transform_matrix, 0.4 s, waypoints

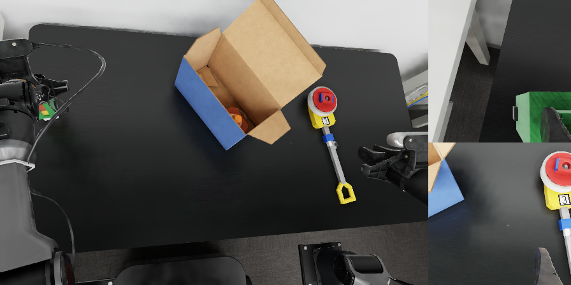R 252 -314 279, 62 2 -79, 2 -100 -1, 30. L 455 372 182, 49 10 -87, 16 -99 -2, 18. Camera 163 197 850, 22 -27 -94, -12 -96 25
right matrix: 0.788 0.024 0.615 0.252 0.016 -1.000 0.019 -0.314 0.615 -0.005 -0.788 0.279; gripper: 0.030
left matrix: 0.855 0.165 0.492 0.455 0.134 -0.986 0.097 0.372 0.501 -0.018 -0.865 0.182; gripper: 0.018

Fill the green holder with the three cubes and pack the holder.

right matrix: 0.792 0.026 0.610 0.252 0.019 -1.000 0.017 -0.314 0.610 -0.001 -0.792 0.279
left matrix: 0.850 0.166 0.500 0.456 0.137 -0.986 0.096 0.371 0.509 -0.013 -0.861 0.180; gripper: 0.000
